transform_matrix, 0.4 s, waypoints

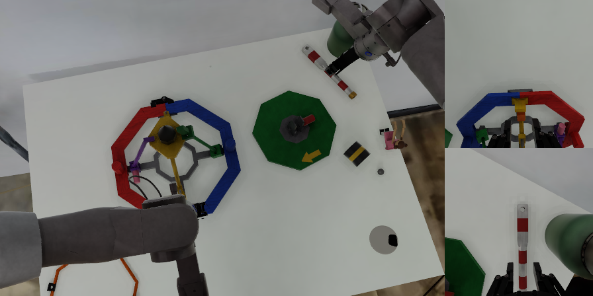R 585 -319 50, 22 12 -97, 46 -89 0, 28. L 328 74 84, 26 -1 -97, 1 100 -1, 29. Camera 156 33 960, 31 -6 -95, -21 -98 0
right matrix: 0.858 0.461 0.224 0.585 0.446 -0.887 0.117 -0.319 0.253 -0.001 -0.968 0.050; gripper: 0.028
left matrix: -0.966 0.005 0.257 0.328 0.003 1.000 -0.008 0.074 -0.257 -0.007 -0.966 0.084; gripper: 0.029

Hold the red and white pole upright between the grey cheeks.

right matrix: 0.859 0.460 0.225 0.592 0.445 -0.888 0.118 -0.316 0.254 -0.001 -0.967 0.022
left matrix: -0.967 0.005 0.256 0.328 0.003 1.000 -0.010 0.074 -0.256 -0.009 -0.967 0.084; gripper: 0.030
